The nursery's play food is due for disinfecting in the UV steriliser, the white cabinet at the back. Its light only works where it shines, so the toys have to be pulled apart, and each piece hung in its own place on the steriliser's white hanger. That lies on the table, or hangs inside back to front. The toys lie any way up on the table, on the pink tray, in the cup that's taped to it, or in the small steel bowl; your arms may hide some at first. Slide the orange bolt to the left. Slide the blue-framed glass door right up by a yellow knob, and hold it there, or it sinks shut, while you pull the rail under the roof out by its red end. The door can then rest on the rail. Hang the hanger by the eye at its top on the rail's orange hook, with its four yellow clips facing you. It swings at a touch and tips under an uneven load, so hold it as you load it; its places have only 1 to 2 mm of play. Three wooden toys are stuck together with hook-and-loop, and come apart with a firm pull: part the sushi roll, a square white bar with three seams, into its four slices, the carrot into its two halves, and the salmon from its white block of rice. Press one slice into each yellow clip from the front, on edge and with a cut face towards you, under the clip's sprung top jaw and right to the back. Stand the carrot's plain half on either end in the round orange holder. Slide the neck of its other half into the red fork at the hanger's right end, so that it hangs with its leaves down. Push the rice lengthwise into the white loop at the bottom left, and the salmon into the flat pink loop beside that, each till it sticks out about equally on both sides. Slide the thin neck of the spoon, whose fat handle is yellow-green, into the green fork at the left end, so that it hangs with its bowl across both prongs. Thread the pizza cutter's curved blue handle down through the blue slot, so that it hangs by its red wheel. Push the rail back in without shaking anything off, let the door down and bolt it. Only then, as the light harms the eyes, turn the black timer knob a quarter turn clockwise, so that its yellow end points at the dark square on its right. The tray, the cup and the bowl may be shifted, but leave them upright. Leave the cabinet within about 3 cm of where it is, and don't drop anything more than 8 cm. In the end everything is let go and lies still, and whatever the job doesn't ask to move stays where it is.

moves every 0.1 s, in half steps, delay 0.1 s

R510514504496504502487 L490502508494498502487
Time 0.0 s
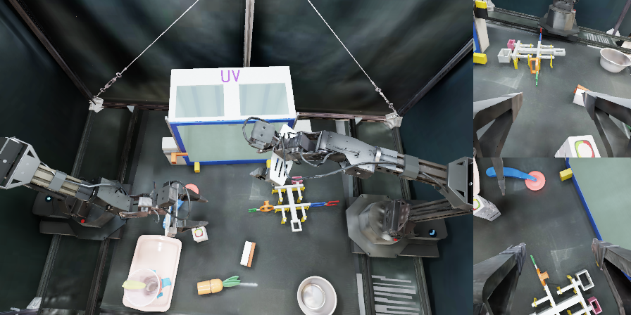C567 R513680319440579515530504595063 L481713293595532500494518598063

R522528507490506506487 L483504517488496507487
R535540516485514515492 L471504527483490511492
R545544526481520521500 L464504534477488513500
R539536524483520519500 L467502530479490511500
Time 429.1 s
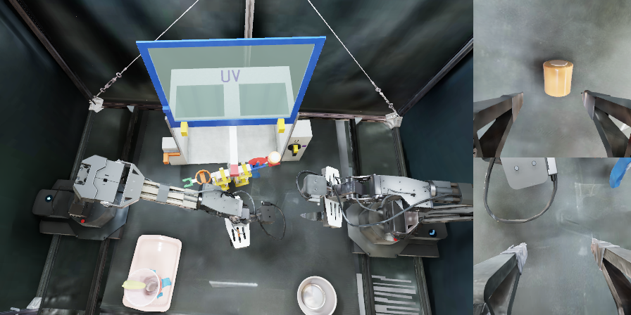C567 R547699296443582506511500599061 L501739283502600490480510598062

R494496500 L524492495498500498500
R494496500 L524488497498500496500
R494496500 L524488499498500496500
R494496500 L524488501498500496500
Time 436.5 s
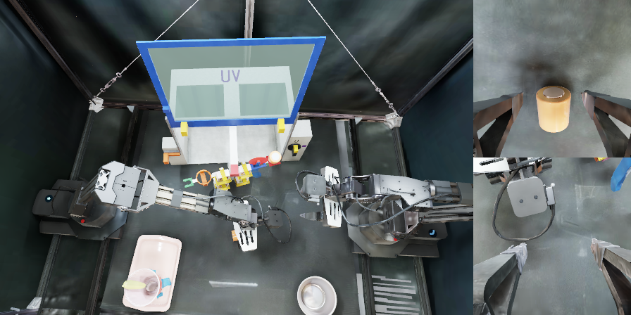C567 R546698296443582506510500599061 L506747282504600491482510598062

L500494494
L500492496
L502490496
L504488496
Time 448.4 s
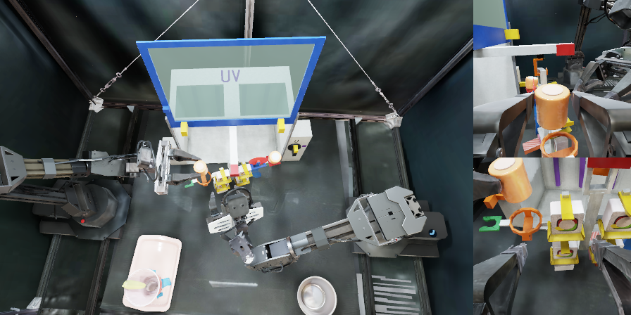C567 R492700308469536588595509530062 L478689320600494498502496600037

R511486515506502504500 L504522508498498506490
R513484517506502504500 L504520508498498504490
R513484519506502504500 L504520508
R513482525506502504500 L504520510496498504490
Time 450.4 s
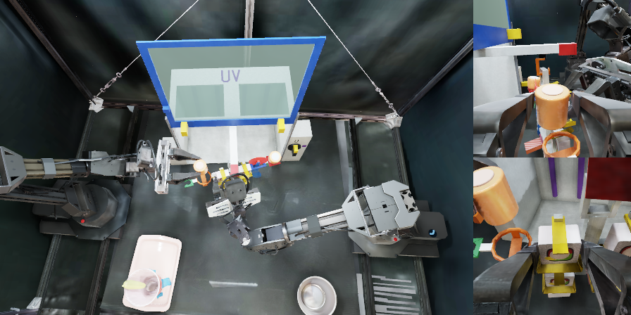C567 R491703319469532590595508530037 L478689321600495498501496600037

R502490508502502502464 L504520504
R502488510502506502490 L504520508496498504490
R503488512502508502490 L504520508496498504490
R500488510502512502490 L504520508496498504490
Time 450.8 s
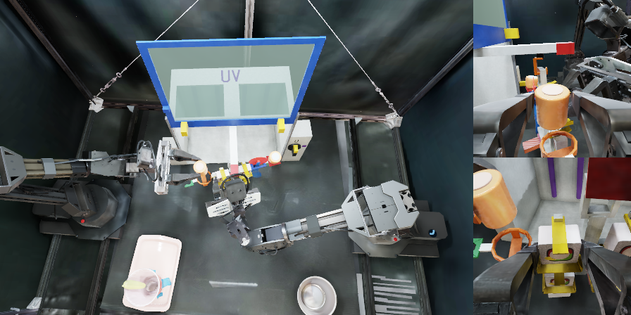C567 R491703320471532590596508529037 L478689320600495498502496600037

R503488512502514502490 L504522508496498506490
R503488512502516502490 L504522510496496506490
R503488512500516502490 L504522508496498506490
R503488512500516502490 L504520508496498504490
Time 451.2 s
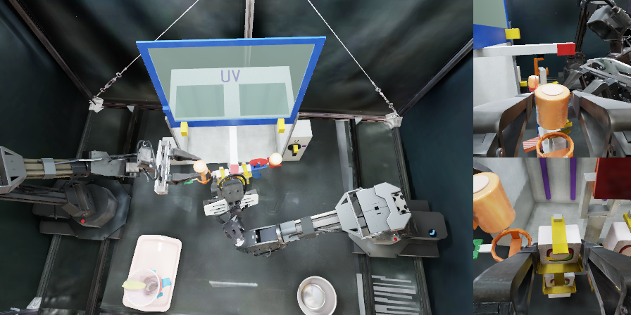C567 R491703320477531592597508521037 L478689320600495498502496600037

R503488512502516502490 L504522506
R501488512502516502490 L504520508
R501488512502516502490 L504524506498498506490
R500484510500514502490 L504524506498498506490
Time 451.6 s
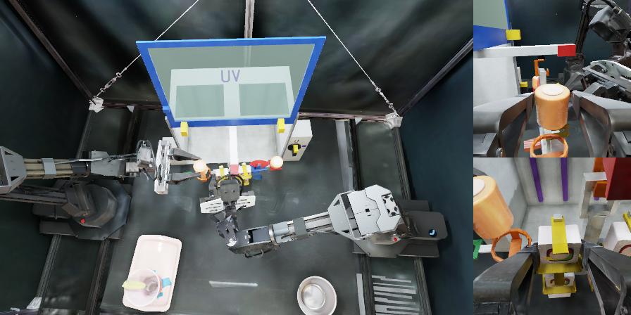C567 R490703321485531594599508513037 L478689321600494498502496600037

R502486510500514502490 L504524506498498506490
R500486510502514502490 L504524506496498506490
R500486510502514502490 L504526506496498508490
R502486510502510502490 L504524506496500506490
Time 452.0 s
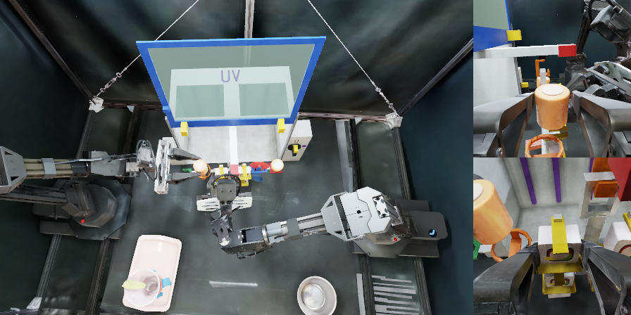C567 R490703322492531595600508506037 L478689321600494499501496600037

R502486506500506502490 L504522506496500506490
R502486508 L504522506496500506490
R502486506 L504524508496498506490
R502486506 L504520510496496504490
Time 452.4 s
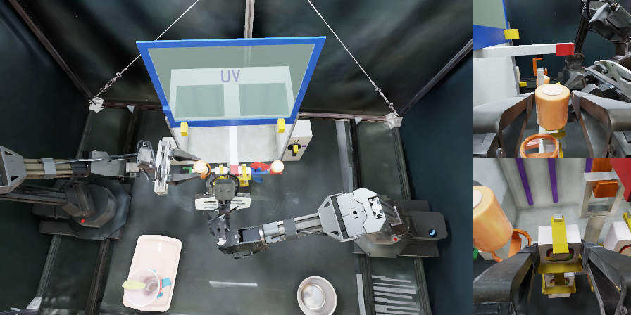C567 R490703322494531595600508504037 L478689320600495497502496600037

R502486506 L504520510496496506490
R502486506 L504522508498498506490
R502486506 L504522506498498506490
R502486506 L504522504
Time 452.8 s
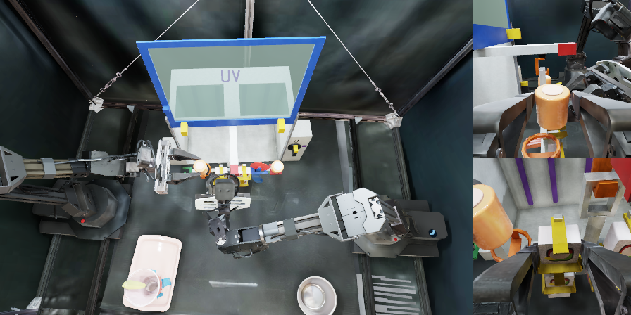C567 R490703322494531595600508504037 L478689321600495499501496600037

R502486506 L504522506
R504488506 L504522506496500506490
R502486506 L504522504
R502488506 L504520506
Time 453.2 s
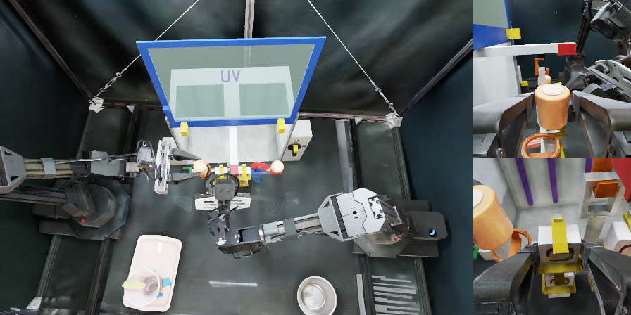C567 R490703322494531595600508504037 L478689320600495498502496600037

R502488506 L504520508496498504490
R502488506 L504522508496498504490
R502488506 L504520510496498504490
R502488506 L504522508496498506490
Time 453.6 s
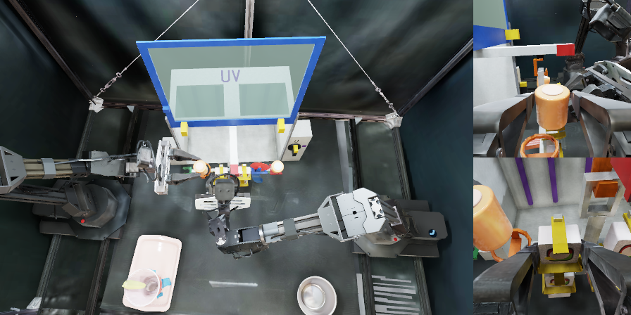C567 R490703322494531595600508504037 L478689320600494498502496600037

R502488506 L504524508496498506490
R502486506 L504524508496498506490
R502486506 L504524508496498506490
R502486506 L504522508496498506490
R502488506 L504524508496498506490
R502486508 L504522508498498506490
R502486506 L504522508498498506490
R502486506 L504522508496498506490
R502488506 L504522510496498506490
R502488506 L504522508496498506490
R502488506 L504522508496498506490
R502488506 L504522510496496504490
R502486506 L504522508496498504490
R502488506 L504522508496498506490
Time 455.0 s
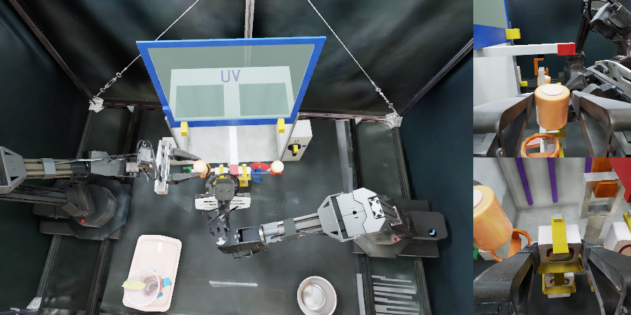C567 R490703322494531595600508503037 L478689321600494498502496600037

R502488506 L504524506498498506490
R502486506 L504522506498498506490
R502488506 L504522506498498506490
R502488506 L504524506496498506490
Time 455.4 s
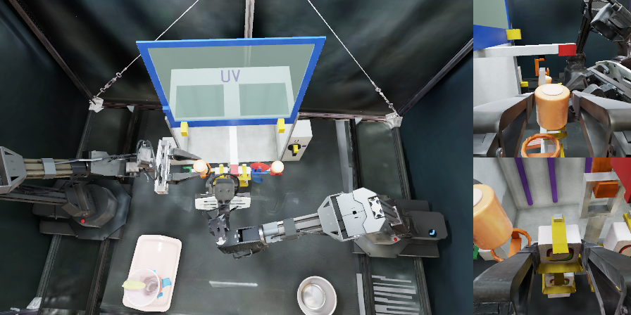C567 R490703322494531595600508503037 L478689321600494499501496600037

R502488506 L504522506496498506490
R502486506 L504520506496500504490
R502488506 L504526508496498508490
R502488506 L506530510497498512490
R502486504 L509538516495496518490
R502488504 L509542518493496520490
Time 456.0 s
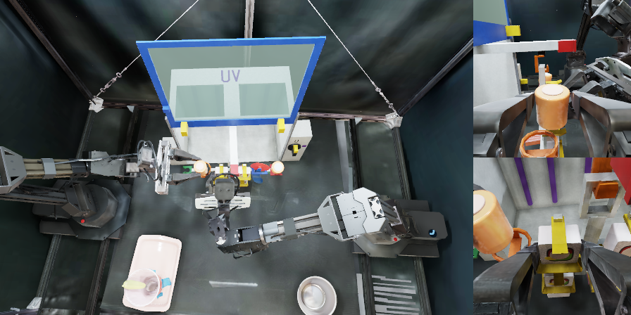C567 R490703322494531595600508503037 L478692321600499499501497600037

R502488504 L509534520495494516490
R502488504 L509530518497496514490
R502488504 L511528515495496512490
R502488504 L509526516497496512490
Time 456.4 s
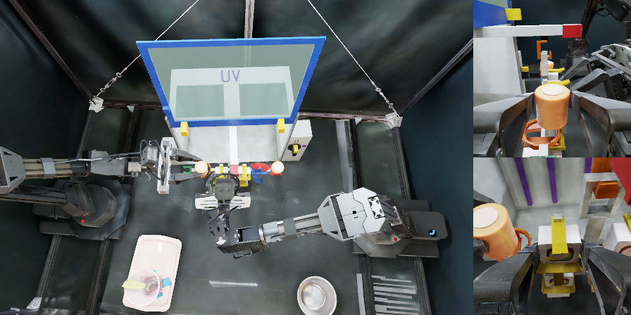C567 R490703322494531595600508503037 L478695322600506500500499600037

R502488504 L509528514496496508490
R502488504 L506528510498498506490
R500488504 L506530510496498504490
R500488504 L506530508496498504490
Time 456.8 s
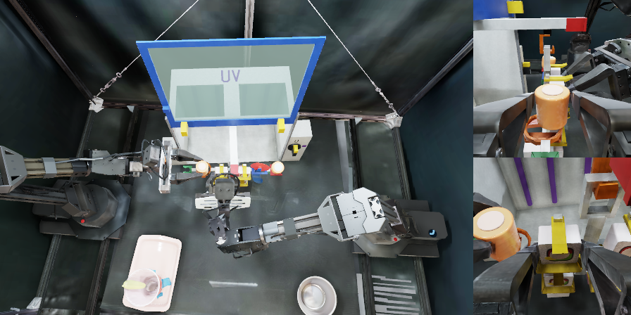C567 R490702322495531595600508503037 L479696323600507501499499600037

R500490504 L504528508496498506490
R500488502 L502528508498498506490
R500488504 L502526508498498506490
R500488504 L502526508498498506490
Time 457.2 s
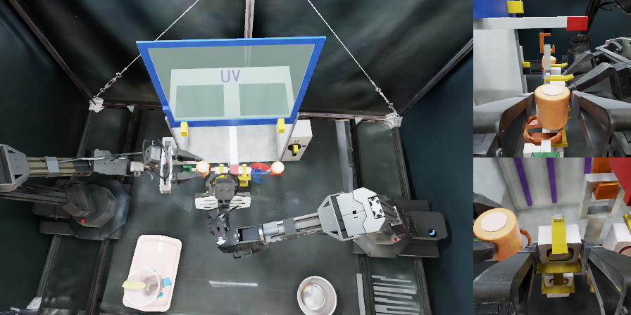C567 R490702323495531595600508503037 L479697323600507501499499600037

R500488504 L502526506496498506490
R500490504 L502526506496498506490
R500490504 L502526506496498506490
R500490502 L502526506496498506490
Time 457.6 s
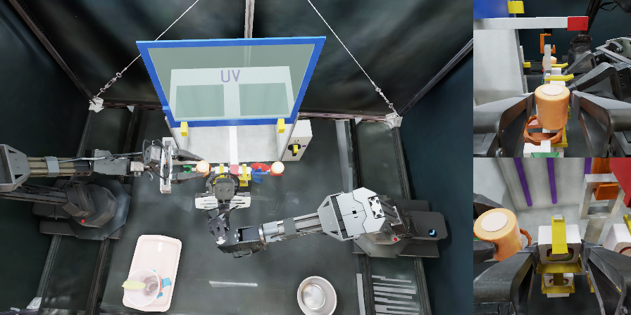C567 R490702323495531595600508503037 L479697323600507501499499600037

R500490502 L502524506496498506490
R500490502 L502526504496498506490
R500490502 L502526504496498506490
R500490500 L502526504498500506490
R500492502 L502528504498500508490
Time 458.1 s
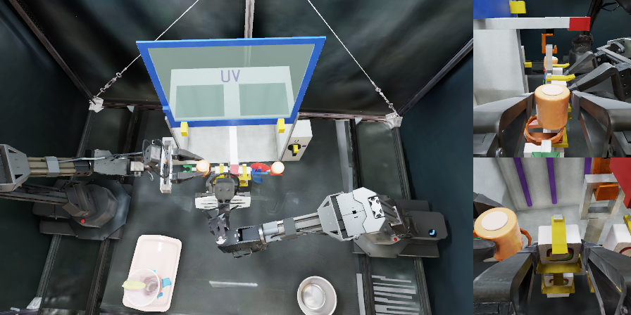C567 R490702323495531595600508503037 L479697323600507502498499600037

R500490502 L502528502496500508490
R500492500 L502524506496498506490
R500492500 L502524506496498506490
R500492500 L502524504496498506490
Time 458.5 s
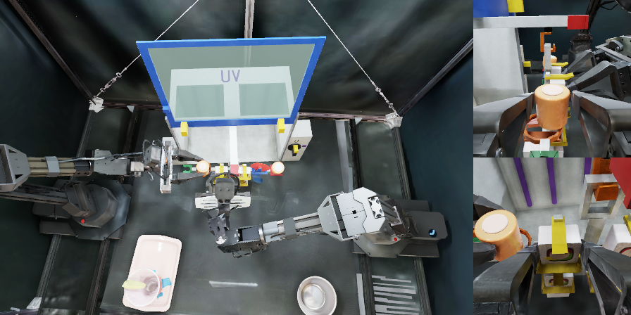C567 R490702323495531595600508503037 L479697323600507501499499600037

R500492502 L502524504496498506490
R500492502 L502524506496498506490
R500492500 L502524504496500506490
R500492500 L502524504496500506490
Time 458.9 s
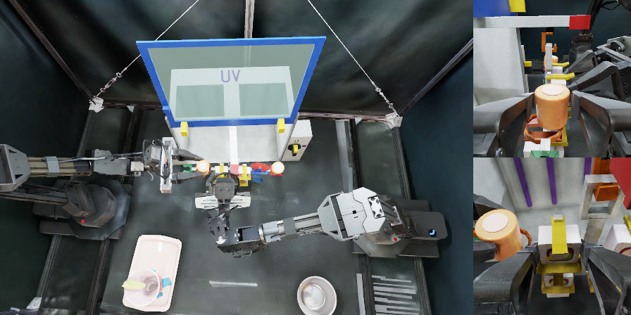C567 R490702323495531595600508503037 L479697323600507501499499600037

R500492500 L502522504496500506490
R500492500 L502524506496498506490
R500492500 L502522508496498504490
R500492500 L502522508496498504490
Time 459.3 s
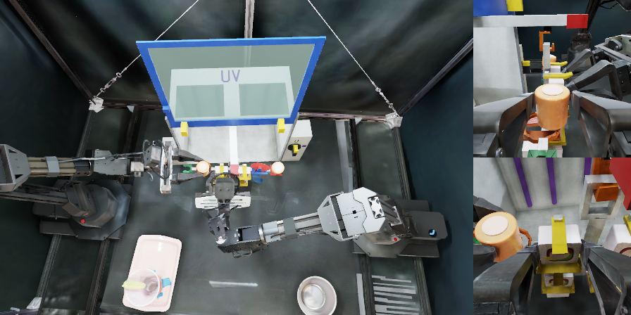C567 R490702323495531595600508503037 L479697323600507501499499600037

R500494500 L502522506498498506490
L502524508496498506490
L502524506496498506490
L502524506498498506490
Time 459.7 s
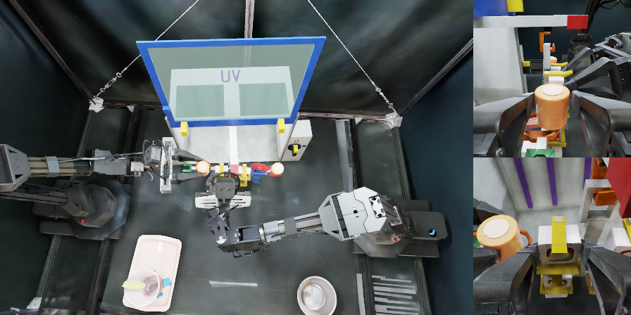C567 R490701323494531595600509503037 L479697323600507501499499600037

L502522506498498506490
L502522506498498506490
L502522506496498506490
L502522504496498506490
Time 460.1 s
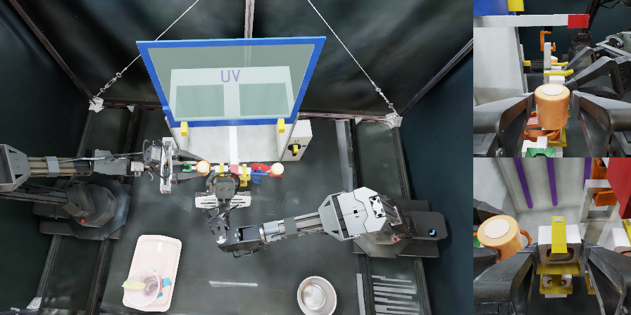C567 R490701323494531595600509503037 L479697323600508501499499600037

L502520506
L502520504
L502520504
L504518506498500504490
L502516508498502504490
L504508510498504504490
